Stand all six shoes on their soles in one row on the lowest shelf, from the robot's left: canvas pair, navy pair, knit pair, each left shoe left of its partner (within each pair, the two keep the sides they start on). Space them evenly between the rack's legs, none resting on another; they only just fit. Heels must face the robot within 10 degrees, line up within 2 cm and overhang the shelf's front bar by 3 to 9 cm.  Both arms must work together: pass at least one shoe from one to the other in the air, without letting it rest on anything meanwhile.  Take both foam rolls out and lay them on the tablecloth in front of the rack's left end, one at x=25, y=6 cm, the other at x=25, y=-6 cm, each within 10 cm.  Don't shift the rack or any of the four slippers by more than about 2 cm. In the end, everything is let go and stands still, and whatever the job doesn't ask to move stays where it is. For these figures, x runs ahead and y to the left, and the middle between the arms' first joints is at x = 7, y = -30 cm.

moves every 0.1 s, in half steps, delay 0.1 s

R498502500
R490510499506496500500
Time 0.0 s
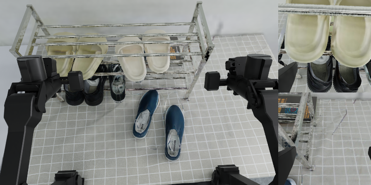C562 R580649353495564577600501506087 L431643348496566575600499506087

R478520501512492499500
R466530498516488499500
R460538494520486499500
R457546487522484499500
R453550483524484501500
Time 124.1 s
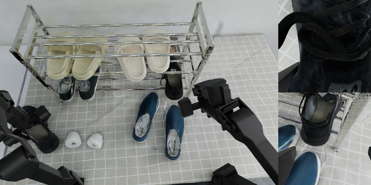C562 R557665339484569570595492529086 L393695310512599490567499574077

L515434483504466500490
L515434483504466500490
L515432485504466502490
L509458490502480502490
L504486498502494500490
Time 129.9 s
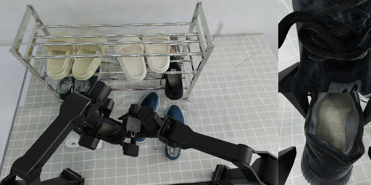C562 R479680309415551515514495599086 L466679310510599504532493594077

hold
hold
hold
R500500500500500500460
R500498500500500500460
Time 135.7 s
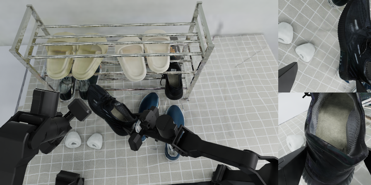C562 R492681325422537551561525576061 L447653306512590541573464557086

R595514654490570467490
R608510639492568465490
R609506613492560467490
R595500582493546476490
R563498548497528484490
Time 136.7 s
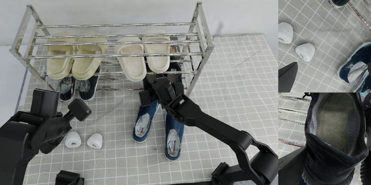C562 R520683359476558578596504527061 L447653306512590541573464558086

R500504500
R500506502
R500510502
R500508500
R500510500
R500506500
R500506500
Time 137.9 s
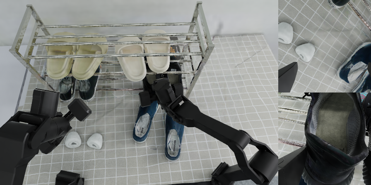C562 R520685359475557579596504527061 L447653306512590541573464558086

R500512498
R500516498
R500500500500500500490
R500500500
hold
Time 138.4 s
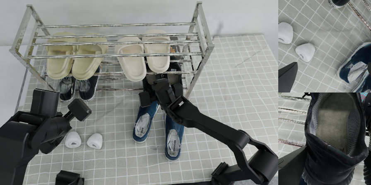C562 R520686359475556579596504527060 L447653306512590541573464558086

R500506500
R500506500498500498526
R500506500500500500526
R500504500500500500524
R500506498
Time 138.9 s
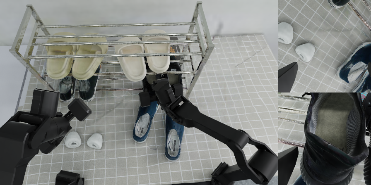C562 R520686359475556579596505527087 L447653306512590541573464558086

R510484473
R517464447
R520454435
R520456435
R512476461
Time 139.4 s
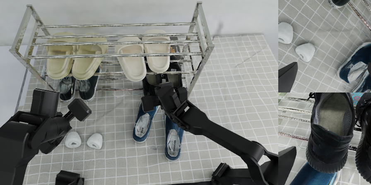C562 R523677348475556579596505527086 L447653306512590541573464558086

R507496486
R502504500
hold
R500504500
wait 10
R500504498496500500500
R500516492490500499500
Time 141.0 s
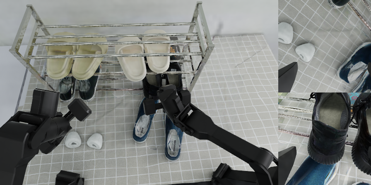C562 R524676346476557579596504527086 L447653306512590541573464558086

R503528484480500497500
R508538474470500496500
R512544465460502496500
R517548455454504495500
R521550445448508495500
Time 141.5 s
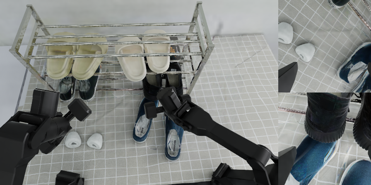C562 R527686339479577560597508523086 L447653306512590541573464558086

R526544435446512495500
R532536428444516493500
R535526424444518493500
R535516424444520491500
R530508428450520491500
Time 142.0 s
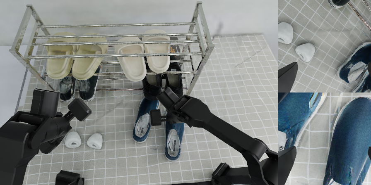C562 R535694321491598520600508505086 L447653306512590541573464558086

R528498436456520491500
R523494445464518492500
R516492459472514492500
R508494474484508495500
R502496492494504498500
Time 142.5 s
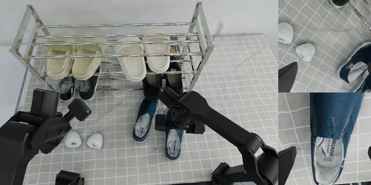C562 R540692309499600492599500490086 L447653306512590541573464558086

hold
hold
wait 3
R500520498
R496566496
R499604488
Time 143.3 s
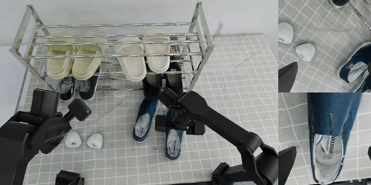C562 R540697308499600492599500489086 L447653306512590541573464558086

R503588486
R502542492
R500508498
hold
hold
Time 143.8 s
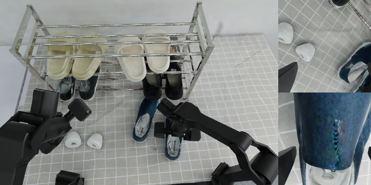C562 R540709306499600492599500489086 L447653306512590541573464558086

hold
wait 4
R500500500500500502460
R500502500500500502460
R500502500500500500460
R502502500500500500460
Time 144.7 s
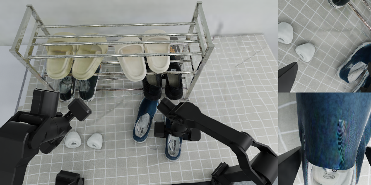C562 R540709307498600492599501489071 L447653306512590541573464558086

R502486498498500500460
R500470498498500500460
R480460497500510504490
R464460492499520510490
R452462491497526512490
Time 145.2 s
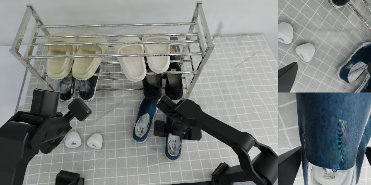C562 R537702306496600491598503483071 L447653306512590541573464558086

R452462493497526512490
R472476496498516508490
R490492497498506504490
hold
hold
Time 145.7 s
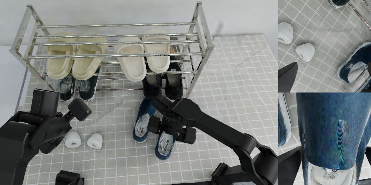C562 R531698305489599491595507471071 L447653306512590541573464558086

hold
R490490507500506502490
R461466522499520510490
R432436538495538520490
R415414547490550527490
R415408547488552529490
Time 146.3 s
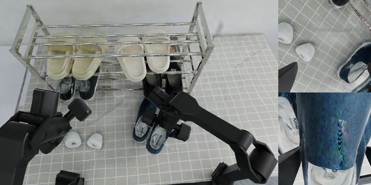C562 R519688312477597492585516450071 L447653306512590541573464558086

R428420538488544525490
R454446525491528517490
R481478511496510508490
R498496504
hold
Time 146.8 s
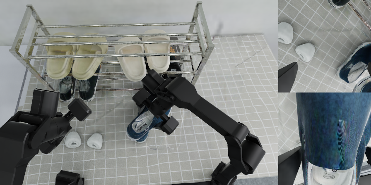C562 R509677317463593493570522432071 L447653306512590541573464558086

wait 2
L504500502502506500500
L520502507506522504500
L539506512511542511500
L559508516519562517500
L575510513527576520500
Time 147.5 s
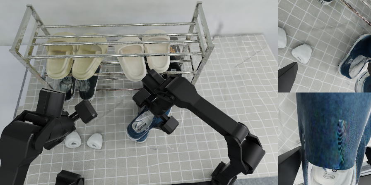C562 R509677318463593493570522432071 L454654308518588543587465534086

L590512505531584522500
L600510496535588522500
L603510484537588520500
L600508474537584516500
L590508467535576514500
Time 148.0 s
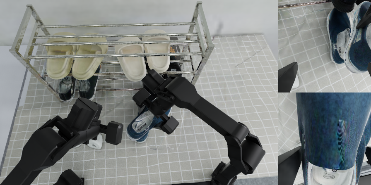C562 R509677317463593493570522432071 L478657306539579546588483455086

L576506465531564510500
L558504467526548508500
L533500480516528503500
L512500493506512502500
hold
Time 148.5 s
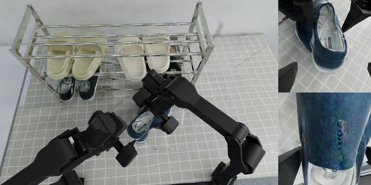C562 R509677317463593493570522432071 L490658301552574543566499425086

hold
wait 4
L506508504
L523524519502496498500
L538548534502492500500
L544564539502490502500
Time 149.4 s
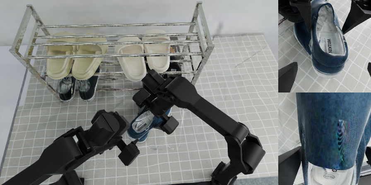C562 R509677317463593493570522432071 L494663304551573545567499425086

L536560534502490500500
L523544521502494500500
L510520509
L502506502
hold
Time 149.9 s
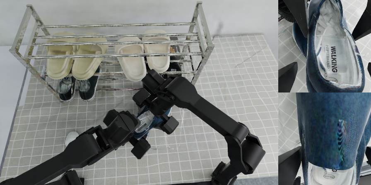C562 R509677317463593493570522432071 L499672308549573548570500428086

hold
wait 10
L500500500500500500460
L500500500500500500460
L500500500500500500460
L500502500498500500460
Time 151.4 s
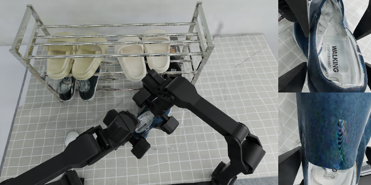C562 R509677317463593493570522432071 L499672308548573548570501429063

L502500500500500500460
L500500500500500500460
hold
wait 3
R500500500500500500516
R498500500500500500516
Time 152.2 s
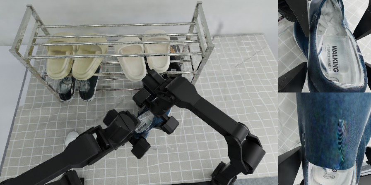C562 R509677317463593493570522432071 L499672308548573548570501429063

R500500500500500500515
hold
R510480503
R520458503
R524444505502500502500 L500496502
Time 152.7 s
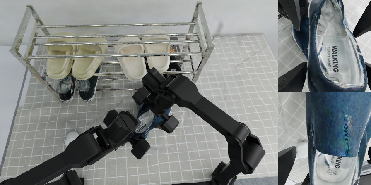C562 R510672318463593493570523432086 L499673308548574547570500429063

R526446502
R532454504512494505500
R540462504524490507500
R544466505527486510500
R544464503527486510500
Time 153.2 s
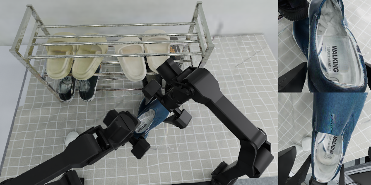C562 R518660319457590503572536440086 L499673308548574547570500429063

R544466501528486508500
R542466503528486508500
R544468503528486508500
R544466503528486508500
R526480500516492505500
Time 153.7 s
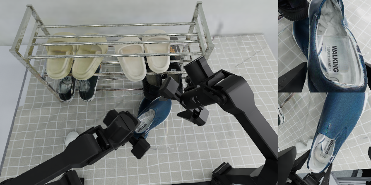C562 R530650320449584519574554460086 L499673308548574547570500429063

R508496500
R498504500
R500504500
hold
R500504498
hold
R500504500
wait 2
L492496496500498498490
L473488482502492492490
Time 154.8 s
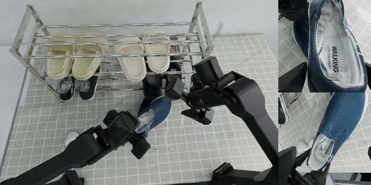C562 R531649320448583520574556463086 L498672308548573548570500429063

L450484469503484486490
L434486462505478480490
L432490464505476476490
L442496472503480478490
L461500484501488486490
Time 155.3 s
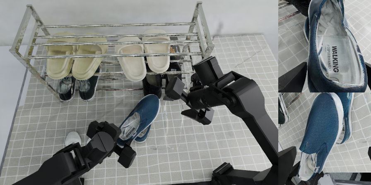C562 R531650320448583520574556463086 L484669300551563559581490442063

L484502493500494494490
hold
hold
hold
hold
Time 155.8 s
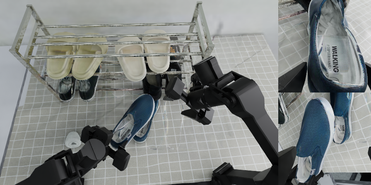C562 R531650320448583520574556463086 L482669299551562560582488444063

L502502508500498500490
L508510529500488498490
L515522555500476494490
L516534573500468492490
L507544585499462490490
L499548586499460490490
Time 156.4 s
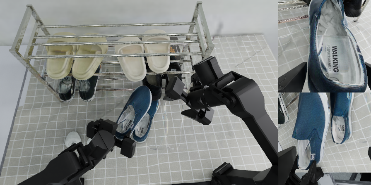C562 R531650320448583520574556463086 L485676313540559570591484461063

L489546577501462490490
L484540559502470492490
L490526535500482496490
L495508516500494498490
L500502504
